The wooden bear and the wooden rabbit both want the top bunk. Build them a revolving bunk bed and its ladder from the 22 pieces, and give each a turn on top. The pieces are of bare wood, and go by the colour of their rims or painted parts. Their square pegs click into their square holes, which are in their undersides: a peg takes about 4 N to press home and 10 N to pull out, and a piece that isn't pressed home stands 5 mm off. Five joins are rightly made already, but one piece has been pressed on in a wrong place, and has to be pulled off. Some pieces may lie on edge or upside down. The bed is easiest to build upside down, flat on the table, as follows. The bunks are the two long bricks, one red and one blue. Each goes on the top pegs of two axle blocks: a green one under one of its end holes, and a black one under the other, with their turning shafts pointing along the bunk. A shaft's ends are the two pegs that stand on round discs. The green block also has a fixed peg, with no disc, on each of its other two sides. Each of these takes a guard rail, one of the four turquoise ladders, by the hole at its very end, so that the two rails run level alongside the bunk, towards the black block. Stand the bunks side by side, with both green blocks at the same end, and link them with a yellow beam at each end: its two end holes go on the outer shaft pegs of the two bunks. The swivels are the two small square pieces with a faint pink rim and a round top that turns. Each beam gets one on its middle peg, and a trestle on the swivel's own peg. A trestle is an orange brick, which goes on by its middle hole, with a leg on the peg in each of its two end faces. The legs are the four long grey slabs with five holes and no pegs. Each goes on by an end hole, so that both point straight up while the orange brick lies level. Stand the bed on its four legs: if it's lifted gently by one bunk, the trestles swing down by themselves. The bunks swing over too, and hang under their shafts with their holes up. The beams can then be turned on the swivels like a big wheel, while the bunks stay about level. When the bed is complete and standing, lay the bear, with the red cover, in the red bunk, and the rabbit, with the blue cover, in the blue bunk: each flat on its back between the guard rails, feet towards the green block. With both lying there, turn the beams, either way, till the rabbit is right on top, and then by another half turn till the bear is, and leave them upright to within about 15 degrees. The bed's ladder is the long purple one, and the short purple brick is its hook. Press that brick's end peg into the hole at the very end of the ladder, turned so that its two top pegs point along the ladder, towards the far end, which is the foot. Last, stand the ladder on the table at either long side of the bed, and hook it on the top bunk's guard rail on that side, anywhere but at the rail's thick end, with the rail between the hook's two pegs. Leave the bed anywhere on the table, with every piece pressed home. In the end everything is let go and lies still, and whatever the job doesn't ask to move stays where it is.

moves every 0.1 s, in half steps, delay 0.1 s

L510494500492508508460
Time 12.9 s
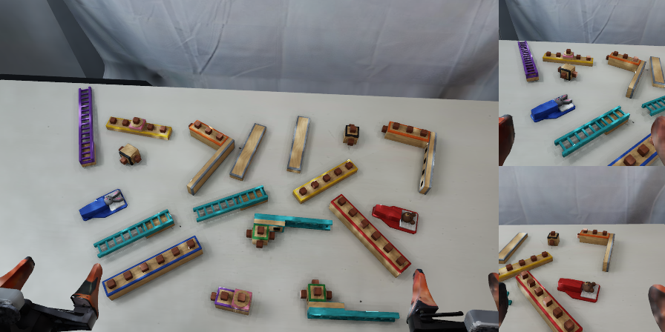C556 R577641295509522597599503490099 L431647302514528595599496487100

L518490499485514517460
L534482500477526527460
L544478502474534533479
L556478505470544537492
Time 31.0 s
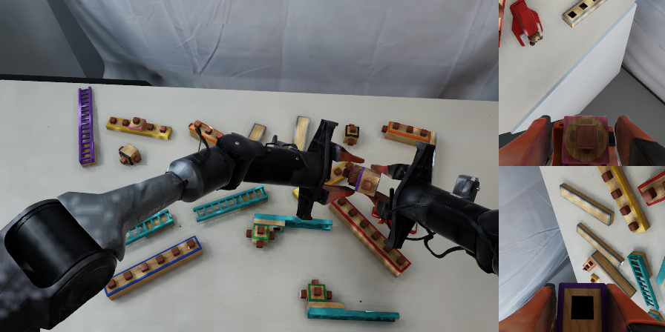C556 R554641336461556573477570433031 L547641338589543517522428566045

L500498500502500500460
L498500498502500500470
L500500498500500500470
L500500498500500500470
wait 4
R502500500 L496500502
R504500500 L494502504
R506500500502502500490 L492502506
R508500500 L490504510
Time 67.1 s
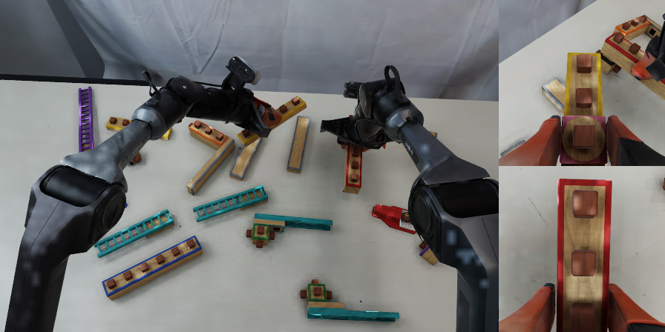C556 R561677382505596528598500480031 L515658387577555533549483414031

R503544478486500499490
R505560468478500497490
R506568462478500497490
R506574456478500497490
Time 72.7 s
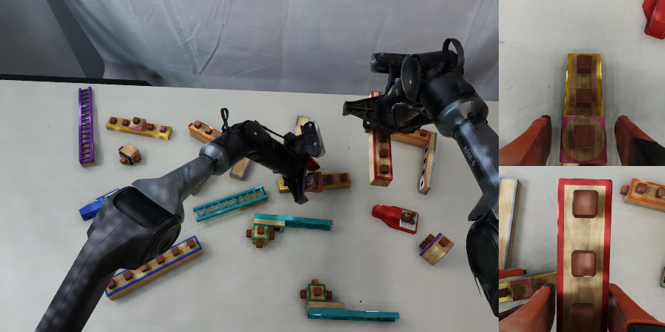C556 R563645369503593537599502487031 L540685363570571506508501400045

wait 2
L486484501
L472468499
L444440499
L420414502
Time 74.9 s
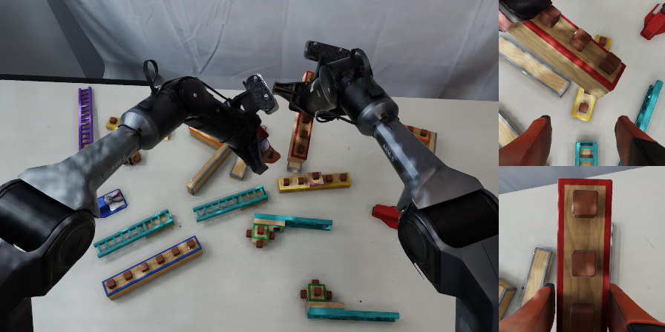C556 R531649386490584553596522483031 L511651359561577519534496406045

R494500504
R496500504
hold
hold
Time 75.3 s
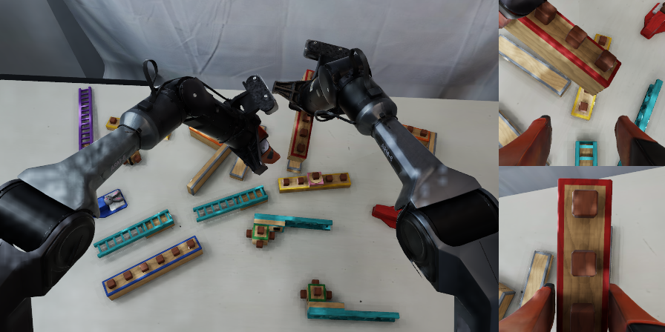C556 R531650387491584554596521483031 L511651359560577519534496406045

hold
hold
L495486474508512510512
L488474451515522519512
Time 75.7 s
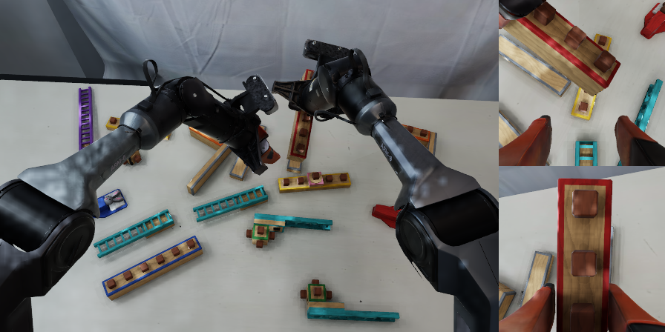C556 R531649387491584554596521483031 L511651359560578519534496406048

L472464423523536531506
L467462403530548539500
L457468404534552544500
L452474410534554546500
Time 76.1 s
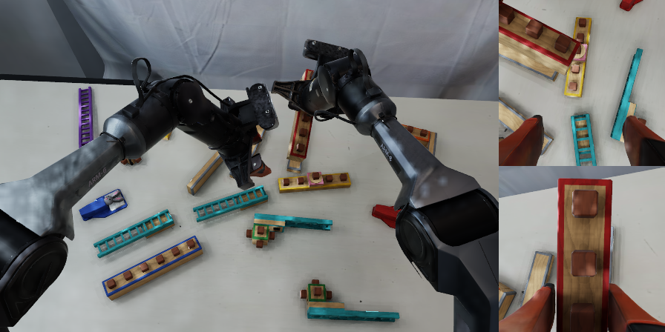C556 R531649387491584554596521483031 L506644348551584519515513402056

L447480426534552548500
L443484437534550548500
L444488451536548550500
L446490462536548550500
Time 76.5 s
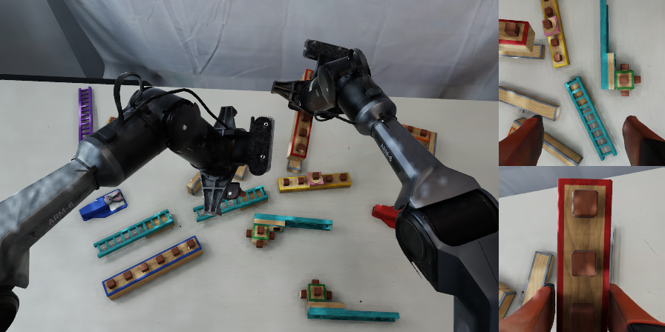C556 R531649387491584554596521483031 L497638335534591524482532407056

L451490478536548552500
L455490490536546552500
L464488506536546552500
L473488517536544552500
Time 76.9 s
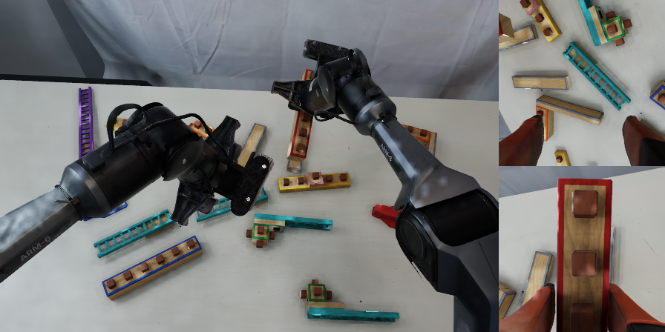C556 R531649387491584554596521483031 L489635332517591537449540424056

L487488529539544554500
L500488536539544554500
L520492547539544554500
L539498556537544554500
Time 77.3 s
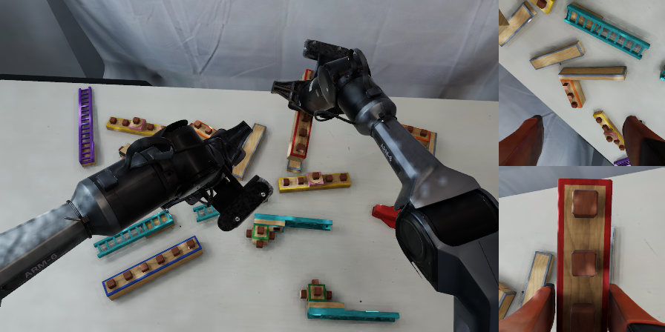C556 R531649387491584554596521483031 L487632337503584554423536448056

L563506565537546554500
L581510568537546554500
L603526571536550552500
L619538571536550550500
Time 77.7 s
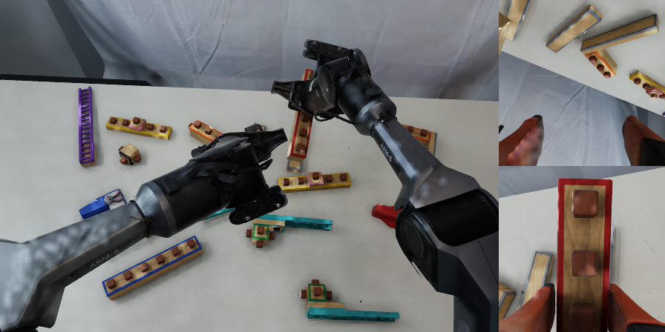C556 R531649387491584554596521483031 L496632347494572569405518473056

L627552560532550549500
L627558552530548547500
L608554537526542539500
L591548528521536531500
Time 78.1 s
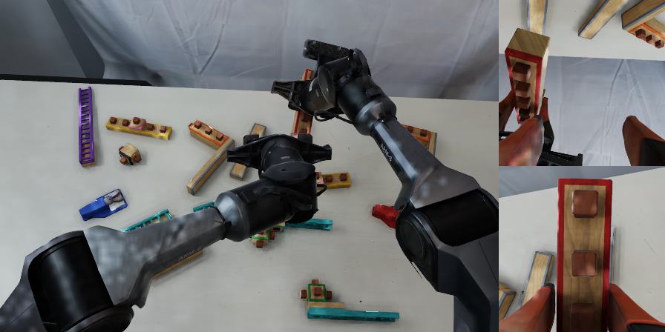C556 R531649387491584554596521483031 L514641357496558582400494499056

L569538519515528523500
L557530513513522519500
L541524514509516514500
L529520515504512510500
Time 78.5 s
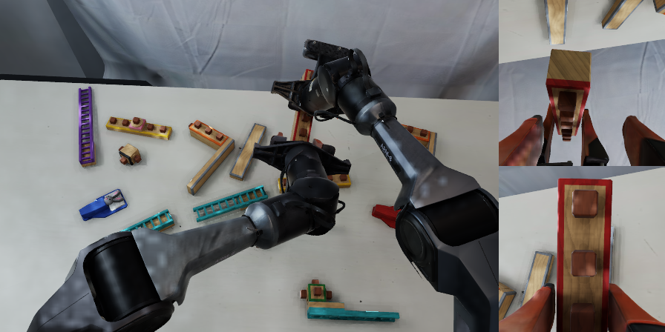C556 R531649387491584554596521483031 L524647361501551586402482511056

L519516511502508506500
L514510505502506504500
L512508501502506504500
L510506502502506504500
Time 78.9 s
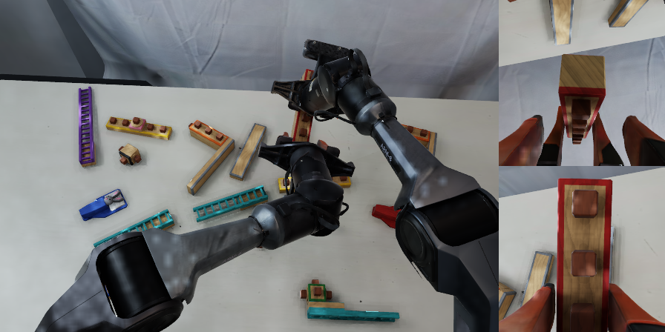C556 R531649387491584554596521483031 L526648362502550587403480513056

L510508502500506504500
L510508502
L508508502
L504504500
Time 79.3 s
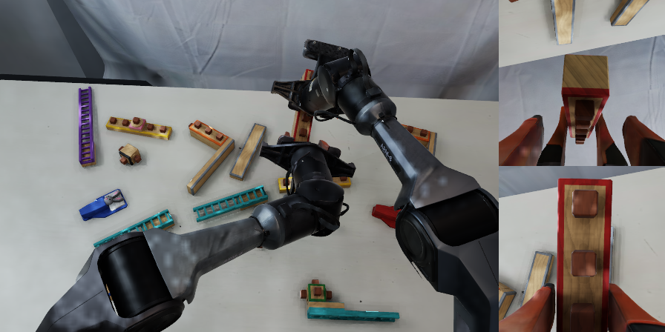C556 R531649387491584554596521483031 L527649362502550587403479515056

hold
hold
hold
L499506516
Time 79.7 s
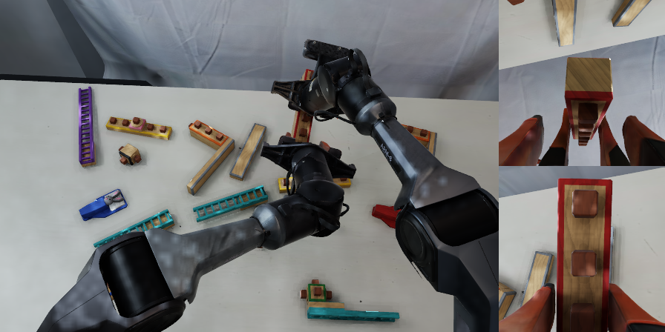C556 R531649387491584554596521483031 L527649362503550587404479515056

L499512528502500502500
L498516534
L495512526
L497510522
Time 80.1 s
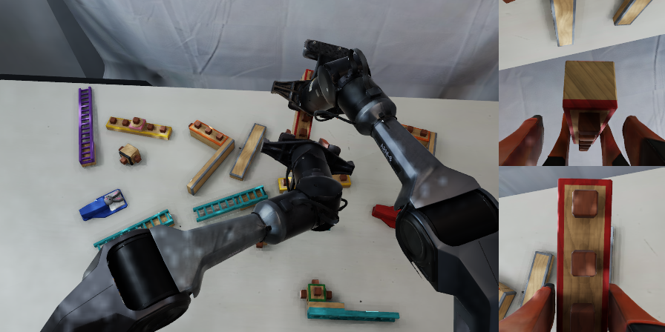C556 R531649387491584554596521483031 L527651366503549587404478516056

L499506518
L501508518
L499508518
L499508518
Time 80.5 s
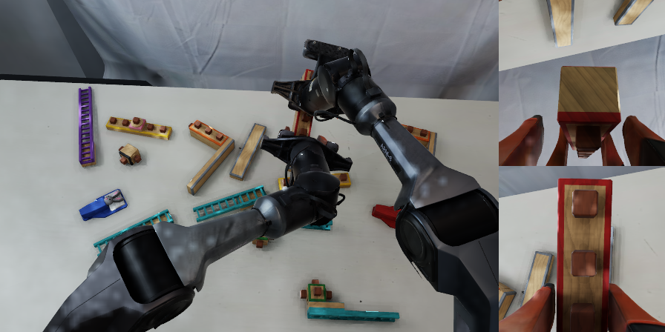C556 R531649387491584554596521483031 L527652368503549587404478516056

L499508514
L499508512
L500504508
L500502506
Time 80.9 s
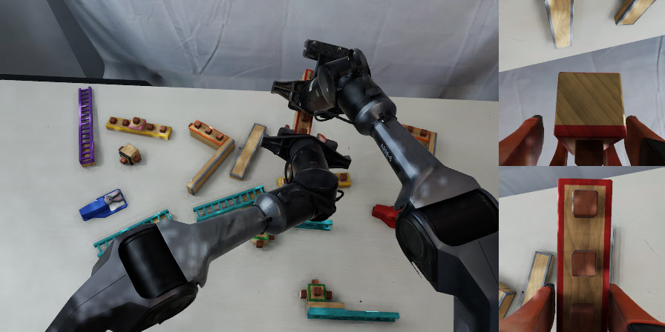C556 R531649387491584554596521483031 L527654371503549587404477516056

L498500502
L496500500
L496502500500498500460
L496502500500498500460
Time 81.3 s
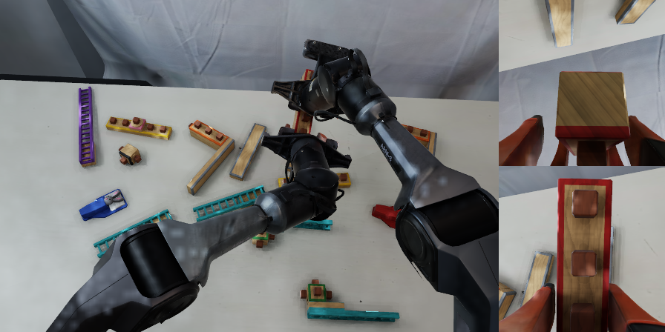C556 R531649387491584554596521483031 L528654371503549587404477516042

L496500500500498500460
L498502500500500498469
L498502500500500498469
L498502500500500500469
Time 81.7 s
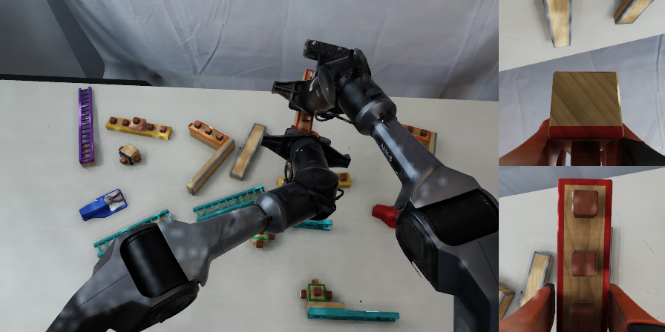C556 R531650387491584554596521483031 L527654371502549587404477515031

L498500500
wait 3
R500500500
hold
R500500500498500500514
R500500500498500500515
R498500500498498500512
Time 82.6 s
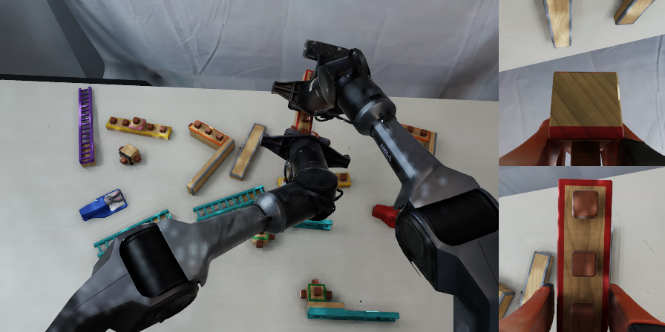C556 R531649387491584554596521484038 L527654371502549587404477516031

R500510496 L502496502
R502512494 L504494502
R502512494 L502494502
R500510496 L504494502
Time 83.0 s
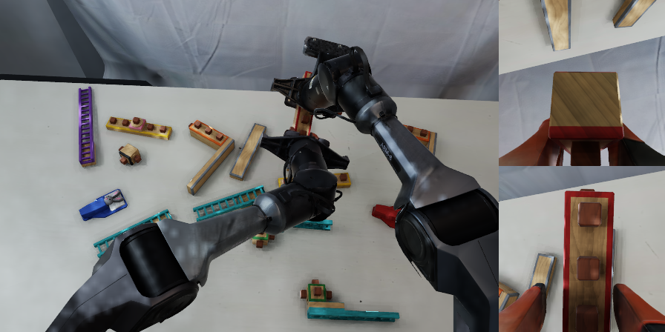C556 R531648387490583554596522484044 L527655371502549587404477516031

R501494488 L504494502
R505476480 L502496502
R514446459
R523418443502498498500
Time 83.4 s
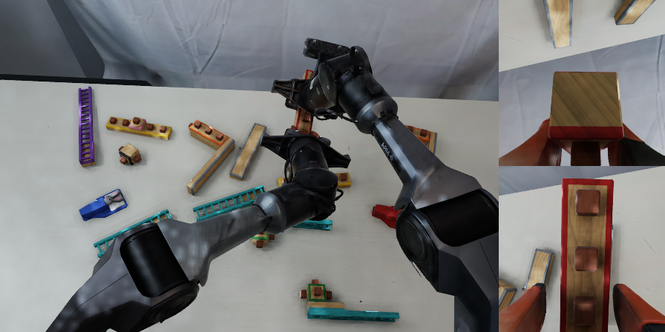C556 R531648385491585553596521484044 L527654371503549587404477516031

R544408422504496496500
R564410409506494492500
R583426396506492490500
R591438390505492488500
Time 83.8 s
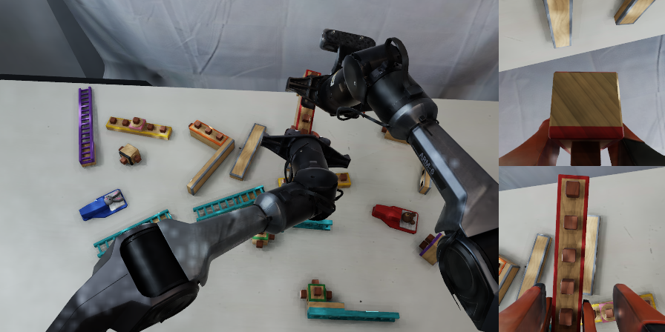C556 R538633372491584554597518487044 L527654371503549587404477516031

R585454380505488488500 L476486503495488486490
R576464376508486490500 L452472508493478472490
R542484370514474491500 L422456508488464455490
R510500367518464495500 L404442508485454443490
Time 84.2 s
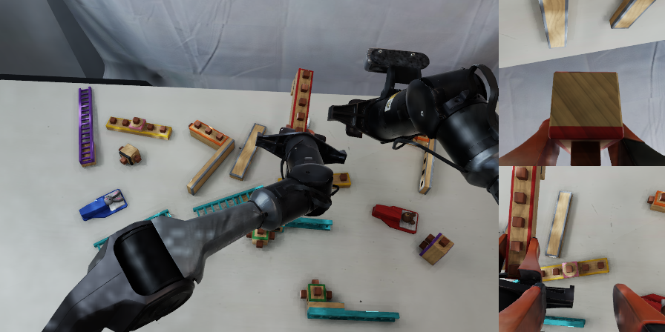C556 R552625348492584554599511497044 L522651372500551586401488507031

R456514382526450501500 L398442501483448439490
R417522400530442507500 L398448495483448437490
R382522423537438514500 L399456485483446439490
R367518438539440518500 L401464479483446439490
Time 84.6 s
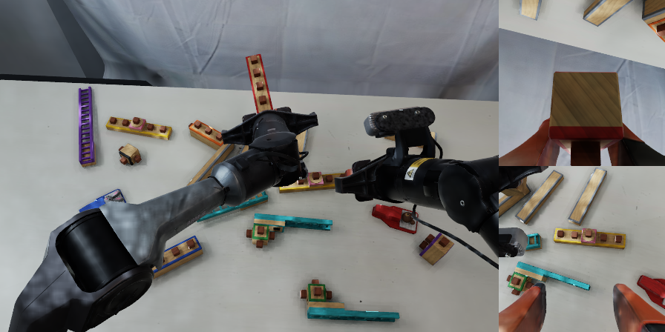C556 R544629330476578558596512524044 L507643373496558581403517483031

R359510448541448520500 L407470472483444439490
R358504455543454522500 L410472466483444439490
R362506454543464518500 L414478462483444439490
R368512454543470514500 L418482458483444441490
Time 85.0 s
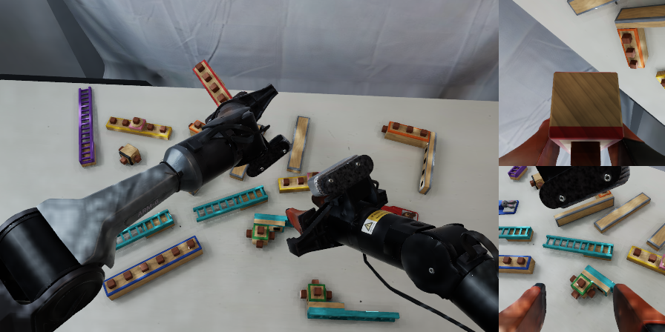C556 R516633318445559560579513560044 L490636369493568573427547450031

R394520459535482510500 L426486455483444441490
R434536467526494495500 L452494466488462459490
R446558458527502481500 L456496464488460459490
R478594447530510459500 L454498460486456455490
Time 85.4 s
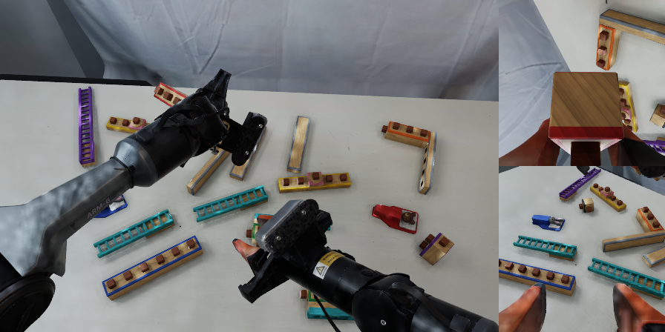C556 R499637309436547561571504570044 L480634364493574567457559431031

R509624438533514438500 L450498450483448445490
R548620446533516432500 L451500446481442441490
R566604453533516432500 L455502444481442441490
R571582467529514443500 L465506444479442441490
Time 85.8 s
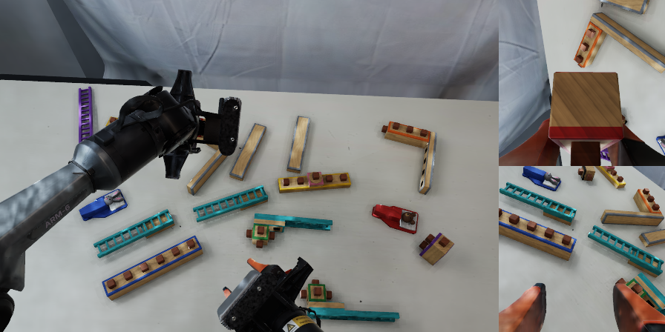C556 R500656297456554572568468566044 L472633356498580560498560420031

R569568477528512451500 L471508443479442443490
R555556487520508465500 L479510443477440443490
R542548496515508477500 L483512443477440443490
R528528501510506490500 L489514444475440443490
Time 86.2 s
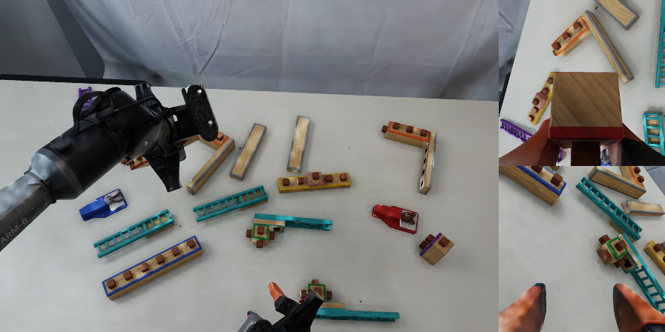C556 R507666293471554578561448559044 L468633349504585553535548420031

R518512505508506496500 L495514444475442443490
R512502507506504498500 L504516448473442443490
R512498507506502500500 L510516449471442445490
R510498508 L518514453469440445490
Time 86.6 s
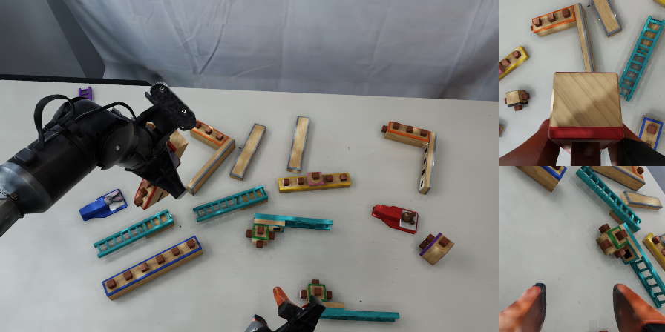C556 R509669293473554580561445558044 L467635340515589544574519435031

R510498508 L522514455467440445490
R506498506 L528514457466440448490
R504498504 L532516458464442448490
L536516462462442450490
